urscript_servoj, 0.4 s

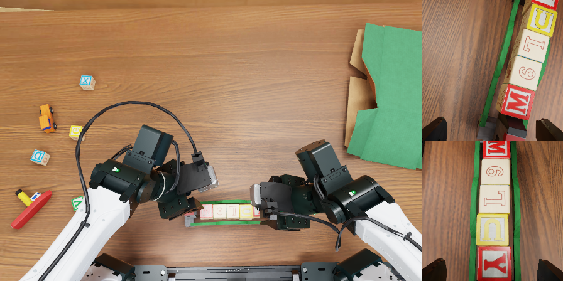R joints 27 62 35 -43 -34 -58, 149 -68 117, 0 62 -78, 100 1 0, 58. L joints -23 69 43 -49 28 45, 177 83 127, 3 -53 -85, -95 -27 14, 57. Camera 37 37 882, 33 1 -94, -2 -100 -1
servoj([0.4780, 1.0791, 0.6073, -0.7571, -0.5998, -1.0064]) # right
rq_move(105) # right
servoj([-0.4056, 1.1979, 0.7551, -0.8577, 0.4895, 0.7779]) # left
rq_move(107) # left

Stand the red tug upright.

rq_move(103) # right
servoj([-0.1966, 1.3089, 0.8815, -0.9882, 0.3928, 0.6567]) # left
rq_move(105) # left
